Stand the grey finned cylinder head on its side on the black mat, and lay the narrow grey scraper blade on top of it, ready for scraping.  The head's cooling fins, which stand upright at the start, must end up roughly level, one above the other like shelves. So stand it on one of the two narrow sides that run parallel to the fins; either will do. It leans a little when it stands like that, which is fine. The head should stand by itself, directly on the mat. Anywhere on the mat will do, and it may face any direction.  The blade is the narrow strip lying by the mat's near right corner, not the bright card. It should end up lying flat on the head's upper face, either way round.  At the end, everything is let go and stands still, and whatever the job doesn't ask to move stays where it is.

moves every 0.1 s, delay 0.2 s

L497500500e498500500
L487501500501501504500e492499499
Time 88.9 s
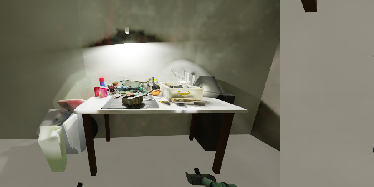C513 R601695394503567574600499498086e604660258 L397710381498568573600505499086e392662244 E500513

L474502501502503508500e485498497
L462500502503505512500e477496496
L450499502503506515500e469494495
L439496502504508519500e462491494
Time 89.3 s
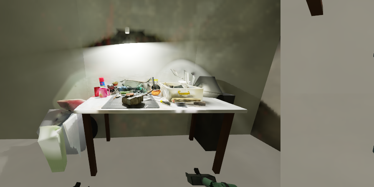C513 R601695394503567574600499498086e604660258 L389710382495565576599514495086e386661243 E500513

L431491502504509522500e456487493
L424484502504511525500e450483493
L419477503504512527500e447478493
L416469504504514530500e444472494
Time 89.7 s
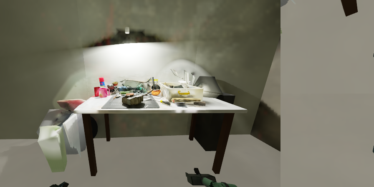C513 R601695394503567574600499498086e604660258 L360706383486557581588545483086e368655241 E500513

L415459504504516533500e442466495
L416448505504518535500e441459496
L421438508503520537500e441452499
L429430509502521538500e443445502
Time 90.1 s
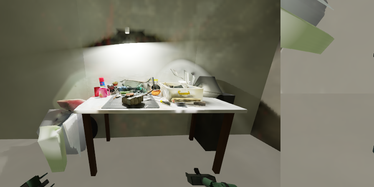C513 R601695394503567574600499498086e604660258 L325688385482543589551581471086e345641239 E500513

L436420511502522540500e446438505
L448415512501523541500e452433508
L461410513500525542500e456426512
L474406515499526542500e464422516
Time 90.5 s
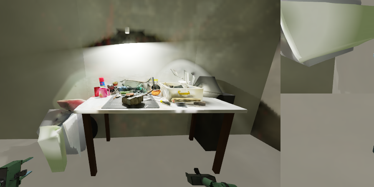C513 R601695394503567574600499498086e604660258 L298656390491532594485593467086e323616241 E500513

L488406516498528542500e472420520
L502406516498529542500e480416524
L515408516498530542500e488415527
L527412515497530541500e498416530
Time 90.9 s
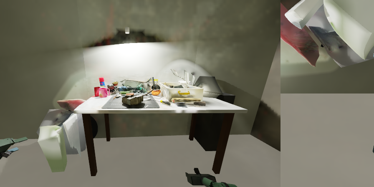C513 R601695394503567574600499498086e604660258 L291615396511533594423562487086e310582249 E500513

L537416513496530540500e507417532
L548427511495531538500e515420535
L553432508495531536500e523426536
L559441505494531535500e530431536
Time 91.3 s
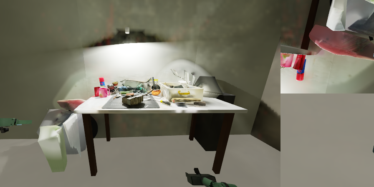C513 R601695394503567574600499498086e604660258 L307580401528551581404509528086e312548262 E500513

L566448502493531533500e537435537
L568455499492530530500e542443535
L568460496492529529500e546449534
L568468493492528526500e548456531
